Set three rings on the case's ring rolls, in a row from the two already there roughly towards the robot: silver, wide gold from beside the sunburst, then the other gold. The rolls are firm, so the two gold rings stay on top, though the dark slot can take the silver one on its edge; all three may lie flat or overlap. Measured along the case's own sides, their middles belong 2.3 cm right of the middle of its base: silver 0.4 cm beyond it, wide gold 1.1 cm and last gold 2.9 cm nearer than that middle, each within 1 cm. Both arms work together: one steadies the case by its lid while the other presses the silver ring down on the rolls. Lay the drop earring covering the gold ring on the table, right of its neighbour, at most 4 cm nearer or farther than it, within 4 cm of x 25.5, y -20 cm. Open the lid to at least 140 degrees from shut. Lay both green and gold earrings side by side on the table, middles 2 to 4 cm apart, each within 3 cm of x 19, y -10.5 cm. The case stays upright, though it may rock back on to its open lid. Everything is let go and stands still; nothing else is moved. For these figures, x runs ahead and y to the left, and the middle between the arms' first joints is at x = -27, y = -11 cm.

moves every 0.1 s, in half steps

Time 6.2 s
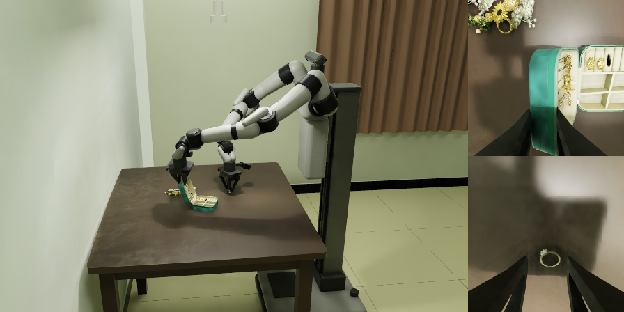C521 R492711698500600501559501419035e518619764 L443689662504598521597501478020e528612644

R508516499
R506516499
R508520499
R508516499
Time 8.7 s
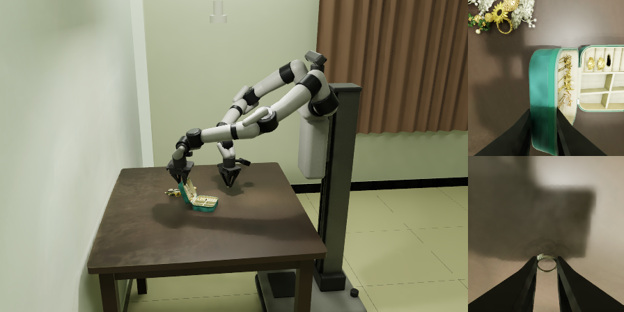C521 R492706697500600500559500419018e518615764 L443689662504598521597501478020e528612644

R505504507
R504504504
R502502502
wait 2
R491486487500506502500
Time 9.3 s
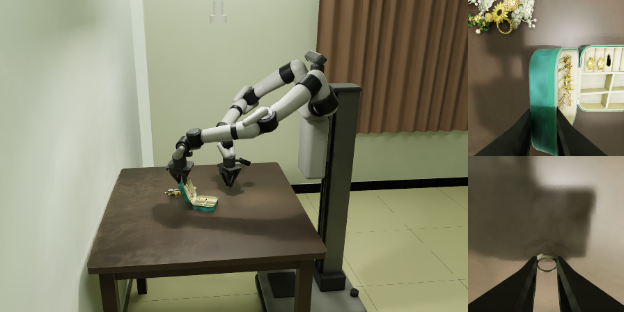C521 R492706697500600500558500419018e517615764 L443689662504598521597501478020e528612644

R480468476500510502500
R453460447497534508500
R434460421495558512500
R429466408492570515500
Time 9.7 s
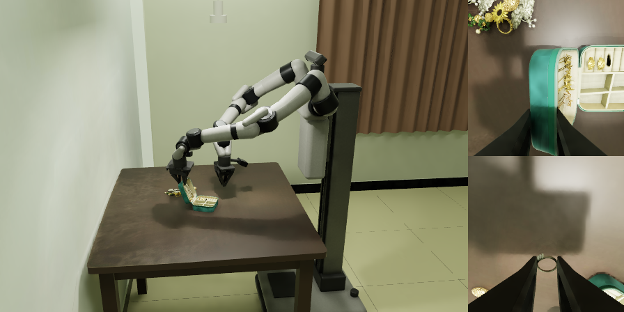C521 R484701688495600501532502405018e516614760 L443689662504598521597501478020e528612644

R435476411494572515500
R441486413497570514500
R441490409497566512500
R451494416495544508500
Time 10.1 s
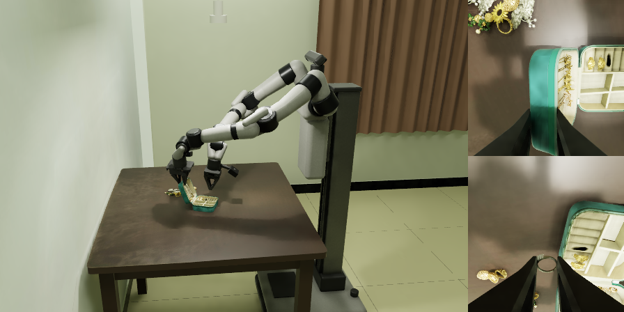C521 R471699673486599505486503401018e516618749 L443689662504598521597501478020e528612644

R461500428496524504500
R480510460498510502500
R494512479
R499512490
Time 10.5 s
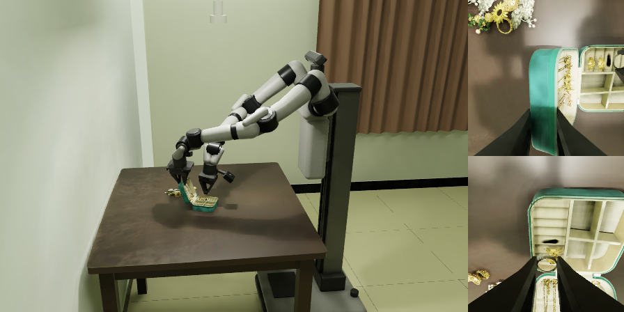C521 R468701667485599506479502402018e517620739 L443689662504598521597501478020e528612644

R496512496
R497506492
R499500490
R497496490
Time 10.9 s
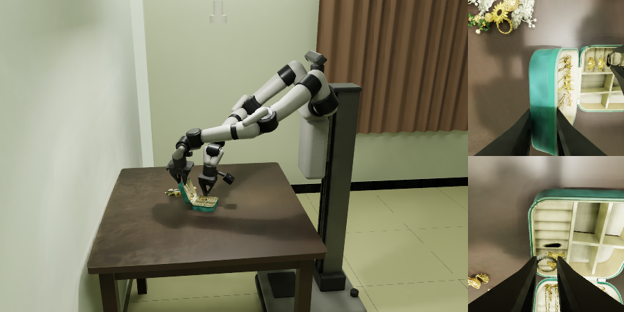C521 R467703667485599506478503402018e517621739 L443689662504598521597501478020e528612644

R497496492
R497496492
R497496492
R497496492
R498496496
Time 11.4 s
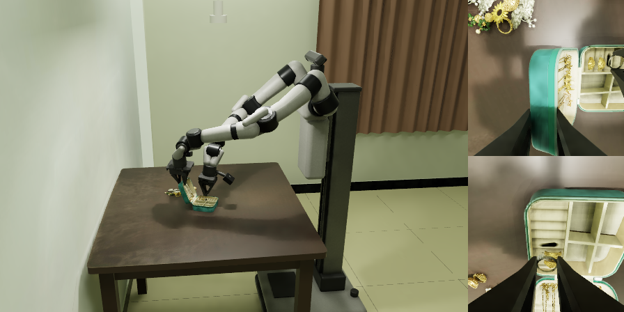C521 R467703667485599505478502402018e517621738 L443689662504598521597501478020e528612644

hold
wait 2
R500504498
R502508496
R502510500500502500500
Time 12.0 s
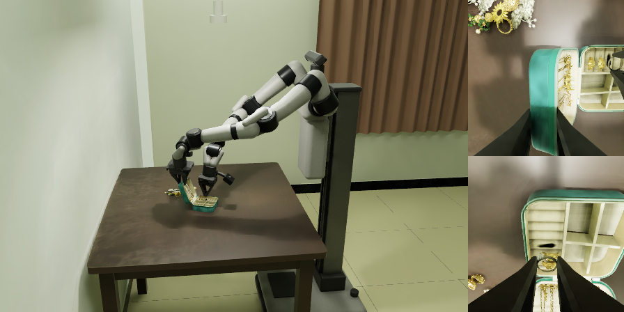C521 R467703666485599504478501402018e517621738 L443689662504598521597501478020e528612644

R502512500
R502512500500504500500
R504512500
R502512500
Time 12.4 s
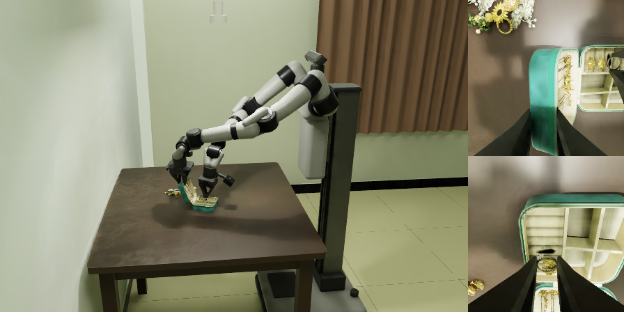C521 R468705666485599504476500403018e517623738 L443689662504598521597501478020e528612644

R502512500
R502514502
R502514502
R502516502
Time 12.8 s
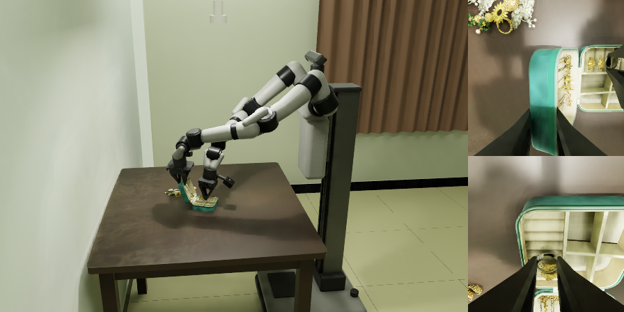C521 R467706666485599504476500403018e518623737 L443689662504598521597501478020e528612644

R502516502
R500500500
R500500500500500500500
hold
hold
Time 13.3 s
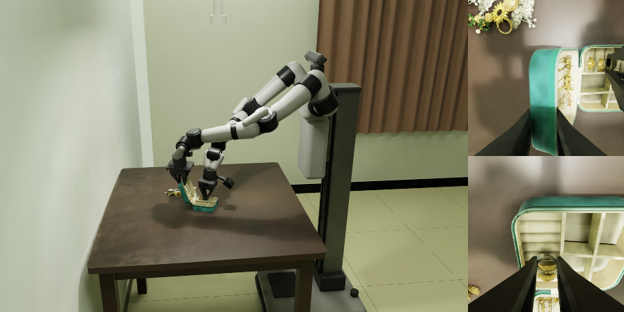C521 R467707665484599504476500403018e518623737 L443689662504598521597501478020e528612644

R500500502500500500514
R500500502500500500505
hold
hold
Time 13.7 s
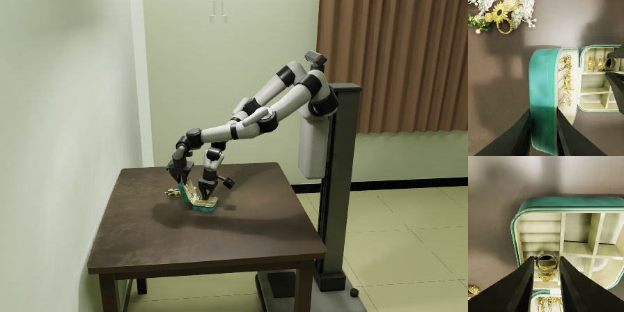C521 R467707665484599504476500403023e518623737 L443689662504598521597501478020e528612644

R504492500
R508484501
R510490503502500500487
R505500511504502500487
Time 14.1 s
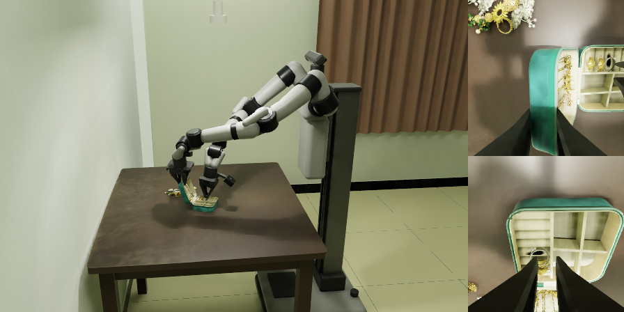C521 R468704663484599501476497403012e517623738 L443689662504598521597501478020e528612644

R507510513506500501494
R507510513
R507510511
R505508511
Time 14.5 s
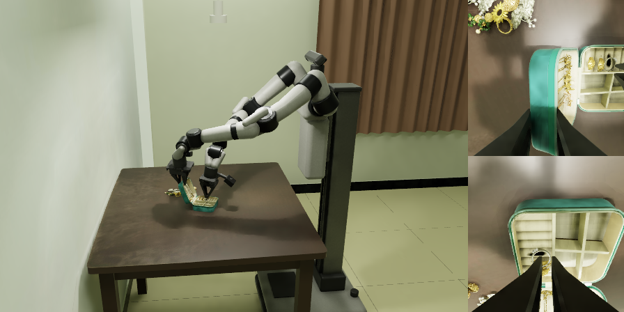C521 R468704663484599501476497403008e517623738 L443689662504598521597501478020e528612644

R505508511
R505508511
R501504506
R500502504
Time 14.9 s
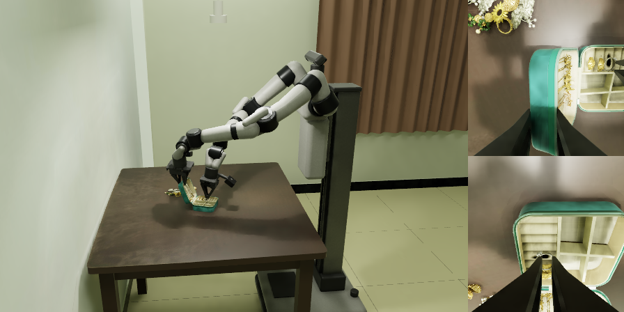C521 R469705664484599503477499403008e517623738 L443689662504598521597501478020e528612644

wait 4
R502502498
R504506498
R504508498
R504512498
R502514498
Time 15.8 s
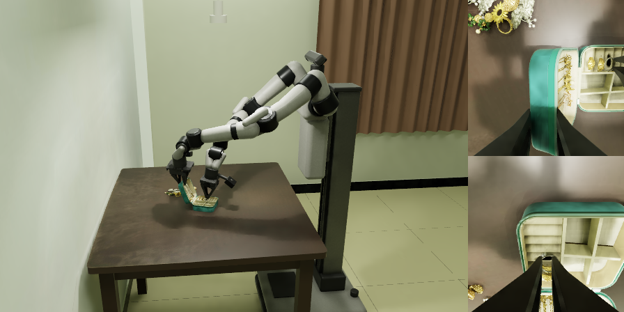C521 R469706665484599504476500403008e518623738 L443689662504598521597501478020e528612644

R504516496
R505514492
R505514490
R507516493
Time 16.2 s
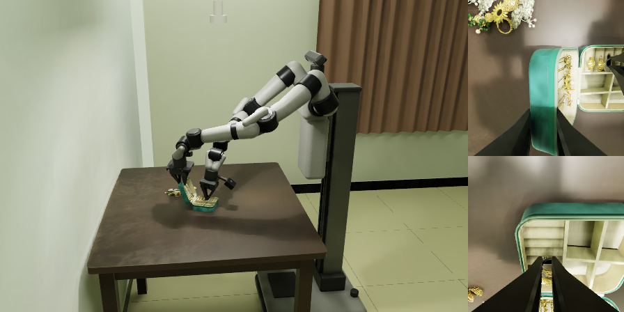C521 R468707665483598505476501403009e518624737 L443689662504598521597501478020e528612644

R500500500500500500500
R500500500
R502498498
R502498496
L498500500500500500515
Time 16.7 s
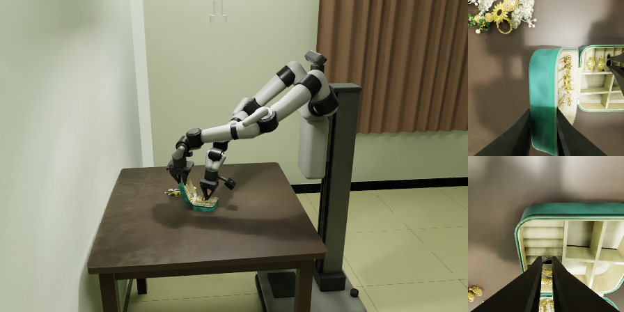C521 R468707665483598505476501403009e518624737 L443689662504598521597500478022e528612644

L496500502500500500515
L486502502502500504510
L477502504501500508500
L475506503503498510500
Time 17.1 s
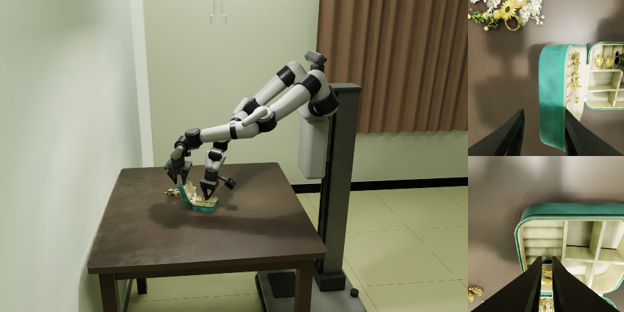C521 R469707665483598505476501403009e518624737 L440688662501598521597504478034e527612646

L477512508505500513500
L479514506504500515500
L479514504504500515500
L482516502504500517500
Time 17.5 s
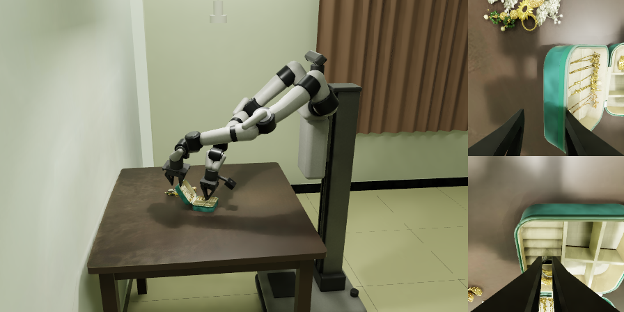C521 R469707665483598505476501403009e518624737 L436690663492597523597514478034e527614646

L482516502504500517500
L486518502502500516500
L488518497502498516500
L490516495504498517500
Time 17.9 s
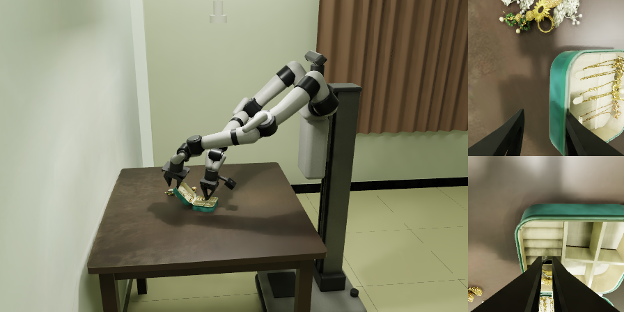C521 R469707665483598505476501403009e518624737 L433693665481595525594525478034e528617645

L493516493504498515500
L495518491502498514500
L494516495502500514500
L498510496503500508500
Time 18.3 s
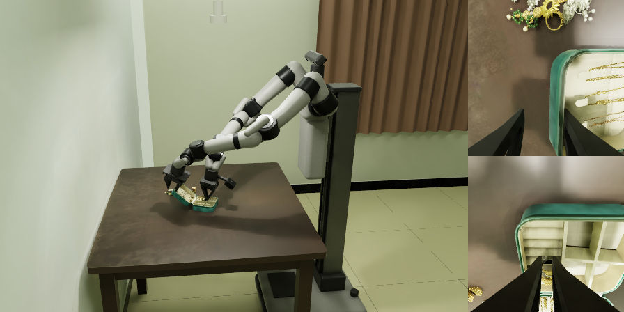C521 R469707665483598505476501403009e518624737 L432696665472592527592534479034e530619643

L501504492
L499500494
L498498498
hold
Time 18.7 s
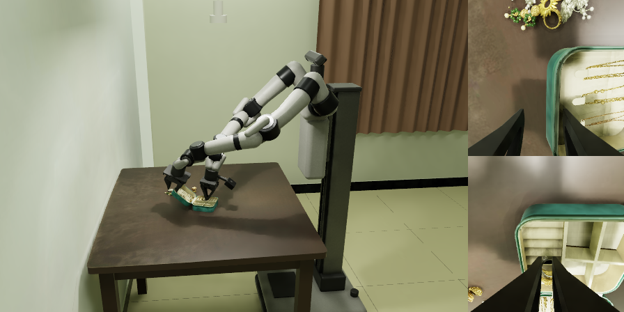C521 R469707665483598505476501403009e518624737 L432696664472592528592534479034e530620642

hold
hold
hold
hold
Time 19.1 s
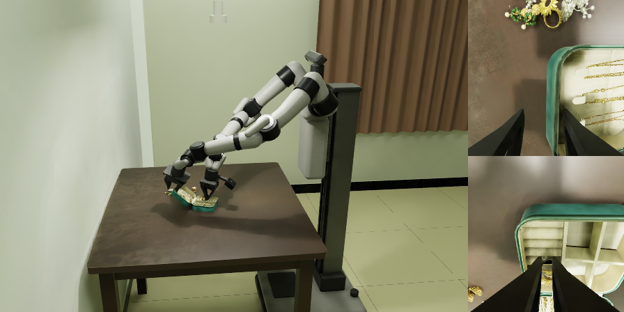C521 R469707665483598505476501403009e518624737 L432697664472592528591534479034e530620642

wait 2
L498504500
L498508500
L498510500
L499510508
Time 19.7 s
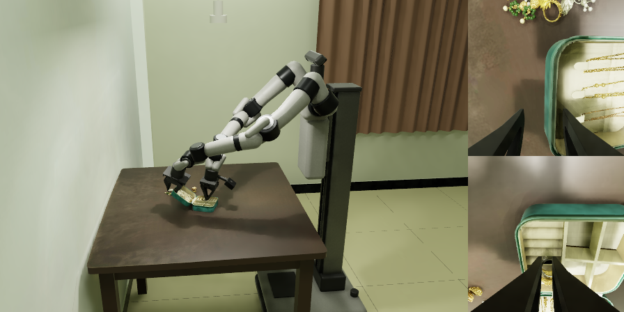C521 R469707665483598505476501403009e518623738 L431698663471592527592535479034e530620642

R500482500 L506484503
R500462502 L513460493
R483456528500514498500 L517444450493492493500
R466462557498530496500 L512430403487482491500
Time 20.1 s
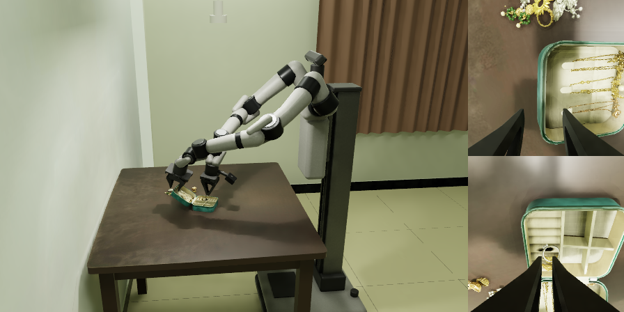C521 R469701667485599505472500404009e517622741 L435692660474593526593531481034e533617637

R458484572499552492500 L518440371480474484500
R457492568495566489500 L525456362478470478500
R471496547491568489531 L552472371481468474500
R482502540489566489531 L573476379483468474500
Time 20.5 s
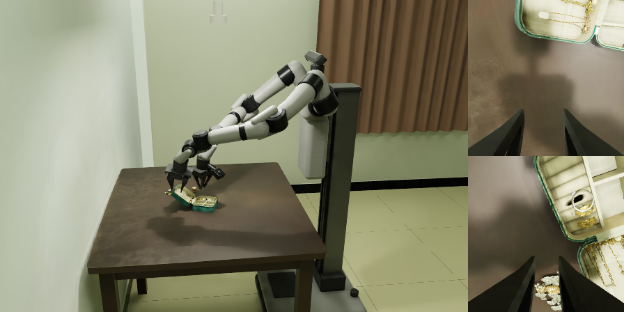C521 R462700679494600506434500425029e516622747 L442685635485598509599515498034e537608630

R479504542489566489519 L590484393488476479500
R479504542487568491500 L588484407493484487500
R477502542487568493500 L578486426495492493500
R477504542485566494500e502512518 L565488435
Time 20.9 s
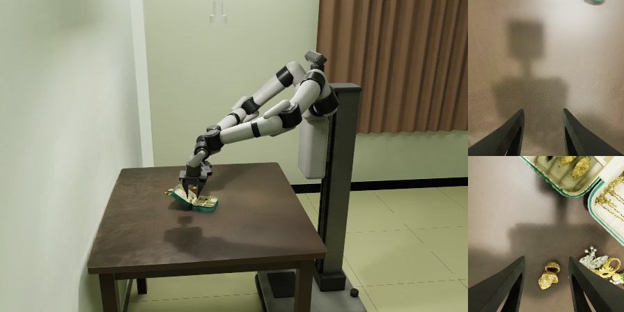C521 R458701687501600499407501463039e517625751 L459684619494600503600506506034e547601620

R471504545484568496500 L543488456
R468502551484568498500 L529490469
R471508549488550501500 L511492487
R475518548492534499500 L502492498
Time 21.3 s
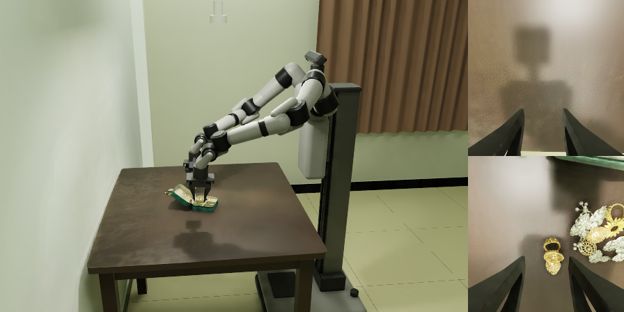C521 R453702697500599490400500500039e517628755 L465684613493600502600506507034e552599617

R485526529496518500500 L496492504
R491526511498508500500 L496492504
R498524502 L496494502
R496518498 L496494502
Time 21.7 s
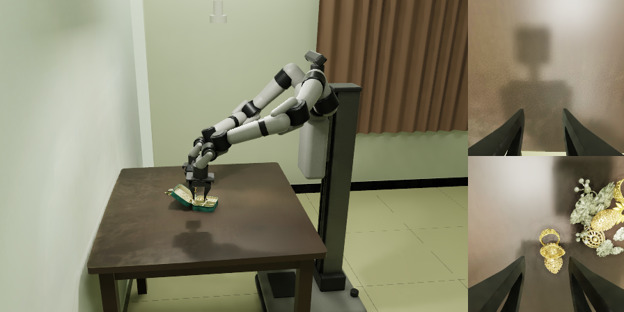C521 R452707700500599490400501506039e518631756 L464683613493600503600507507034e552599617

R493504493 L498496502
R493500493
R492496495
R492496497
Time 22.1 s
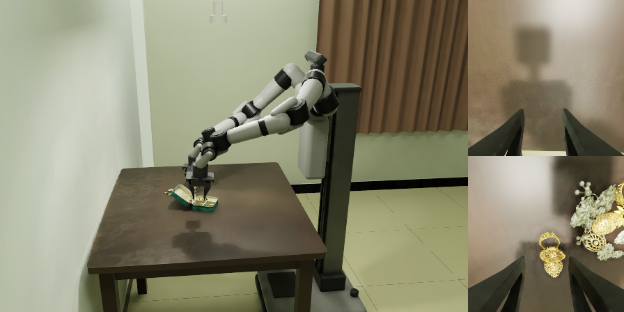C521 R452708700500599489400501506039e518631755 L464683614493600503600507507034e552598617

R494496497
R494496495
R496498498
R498498498
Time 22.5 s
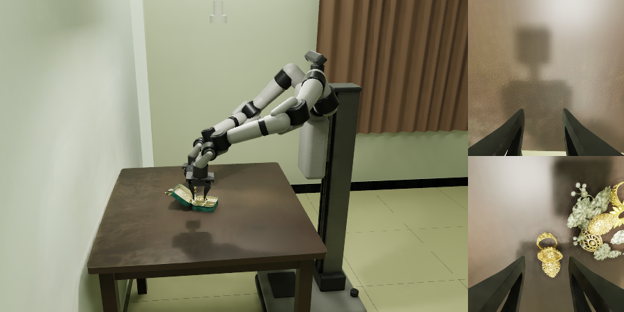C521 R452707700500599489400500506039e518631755 L464683614493600503600507507034e552598617

R498500498
hold
hold
hold
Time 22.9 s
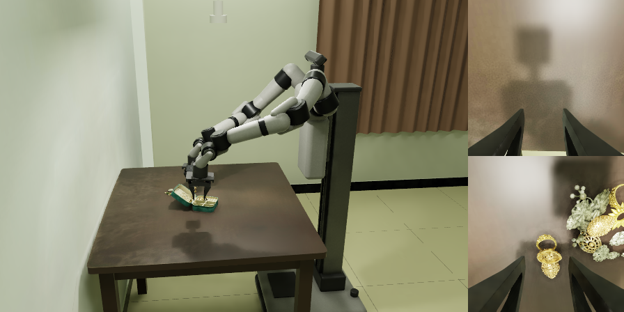C521 R452707699499599488400500506039e518632755 L464683614493600503600507507034e552598617

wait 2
R500512504
R500524504
R504528502
R504522498
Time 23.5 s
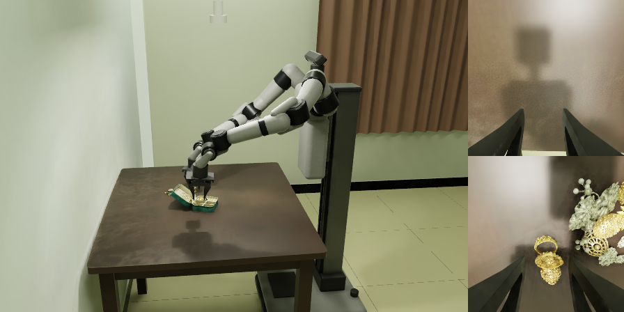C521 R452711700500599489400500507039e519633754 L464683614493600503600507507034e552598617

R500508496500500500495
R498500498500500500495
R500498498500500500492
R500498498500500500492
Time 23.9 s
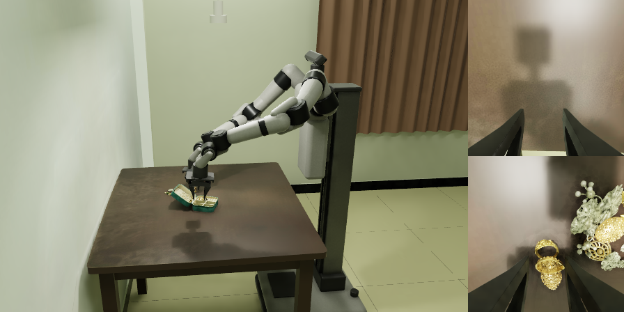C521 R452712700500599489400500507030e519633753 L464683614493600503600507507034e552598617

R500498500500500500492
R500498500500500500492
R500498500500500500492
R500500500500500500492
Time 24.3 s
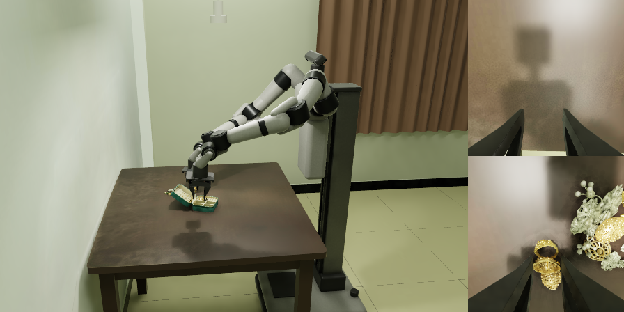C521 R452712700500599489400500507024e519633753 L464683614493600503600507507034e552598617

R500500500500500500495
R500500500500500500506
hold
hold
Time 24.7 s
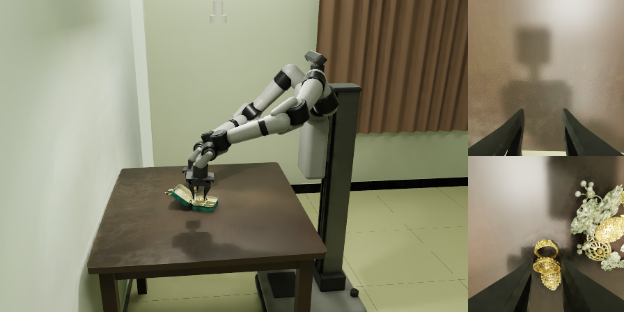C521 R452712700500599489400500507024e519633754 L464683614493600503600507507034e552598617

R500486500
R498474500
R498464500
R502466504
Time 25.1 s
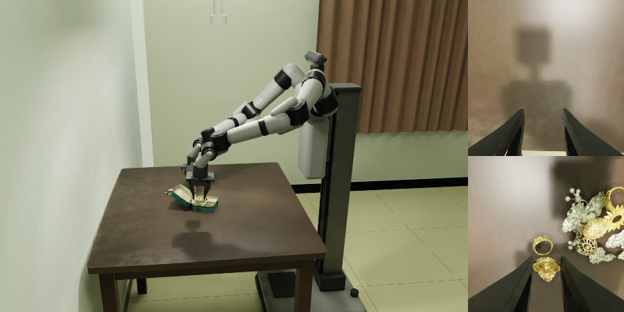C521 R450706699498599487400499507024e518632754 L464683614493600503600507507034e552598617

R503482506
R506498505
R510508505
R510508503
R510508503
R512508503
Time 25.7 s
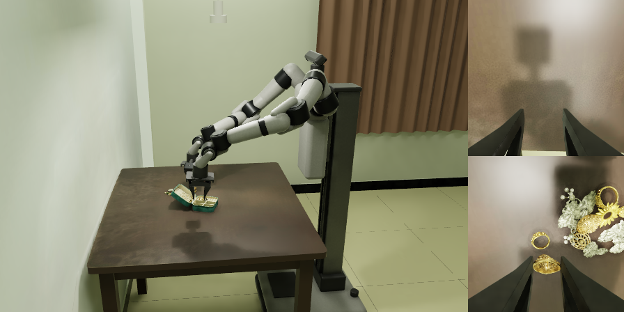C521 R450704699498599487400499507024e518631755 L464683614493600503600507507034e552598617

R508506503
R504504502
hold
hold
R502494520
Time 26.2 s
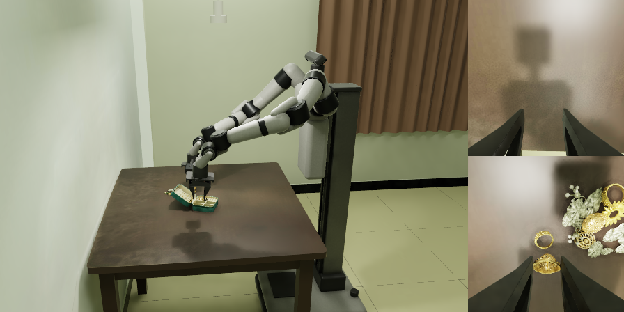C521 R451705700499599488400500506024e518631757 L464683614493600503600507507034e552598617

R500486540
R494494578
R493504602
R495528586
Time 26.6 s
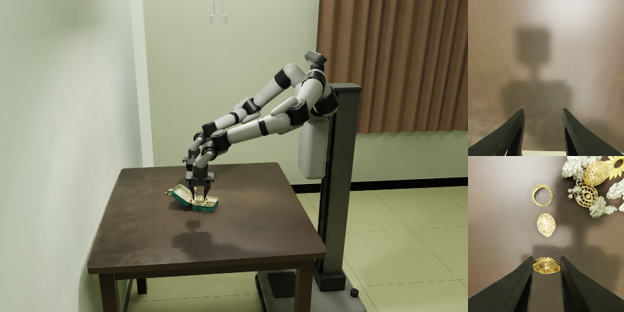C521 R451704713499599489400500506024e520630766 L464683614493600503600507507034e552598617

R496544558
R498542520
R489524507
R484506500498504504500
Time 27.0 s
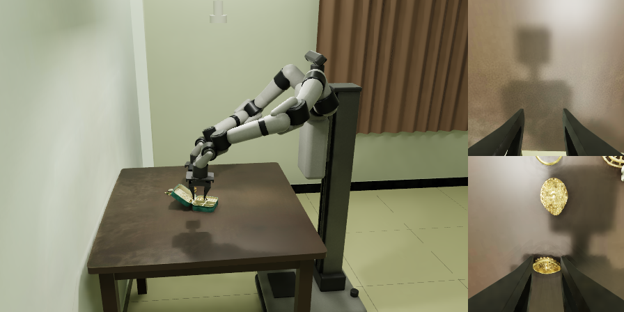C521 R453712719501599490400502506024e522632769 L464683614493600503600507507034e552598617

R487496495497502506500
R488496495
R490496499
R490496501
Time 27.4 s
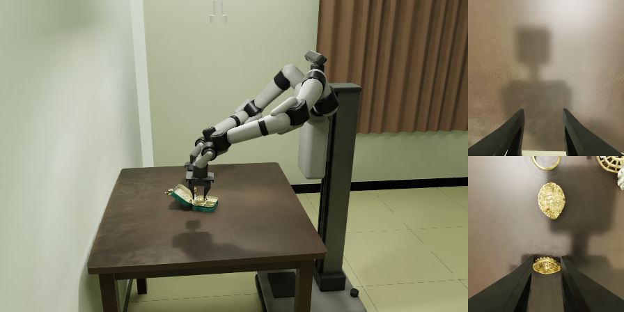C521 R452712718500599490400501506024e522633768 L464683614493600503600507507034e552598617

R490496501
R492496499
R494496499
R496498500
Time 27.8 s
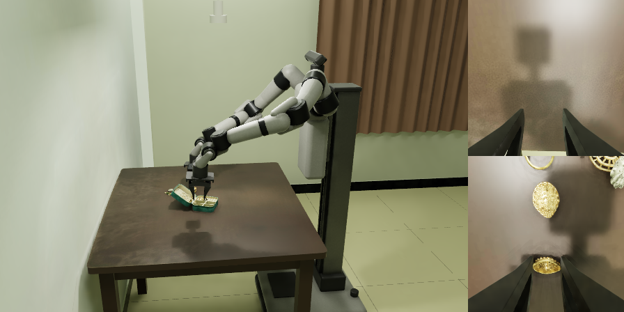C521 R451712719499599489400500507024e522633768 L464683614493600503600507507034e552598617

hold
hold
hold
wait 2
R500498500500500500514
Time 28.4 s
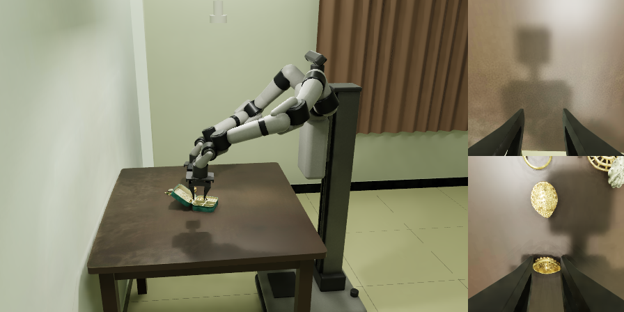C521 R451712719499599489400500507026e522633768 L464683614493600503600507507034e552598617

R500498500500500500511
R500498500500500500507
R500496500
R498478498
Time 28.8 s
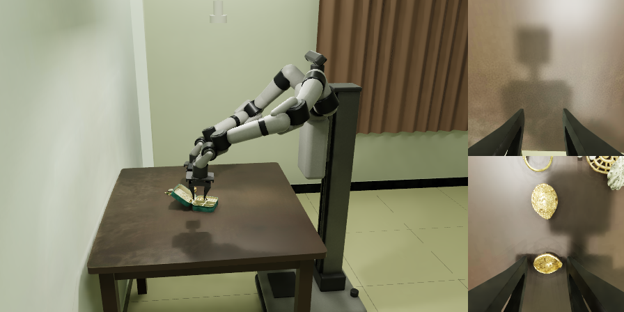C521 R451711718499599489400499506035e521633768 L464683614493600503600507507034e552598617

R496458496
R478454482488522499500
R461462466478544498500
R459482455472558501487
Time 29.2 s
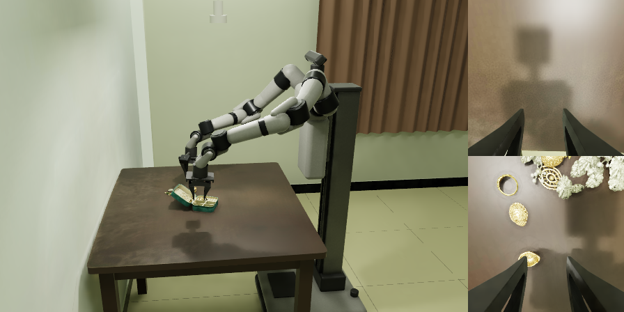C521 R444702715493598480404499527032e521633766 L464683614493600503600507507034e552598617

R471498447470558503487
R479508450469558505494
R477506453469558509500
R477504451470556513500
